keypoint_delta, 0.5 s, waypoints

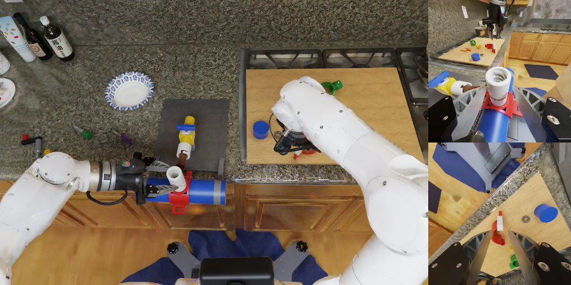R 196 861 467, 18 97 18, -71 0 71, 30. L -168 854 361, 85 50 16, 19 0 -98, 52. Camera 1031, -6 87 49, 100 7 0

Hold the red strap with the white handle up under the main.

L468481495500499505501499496
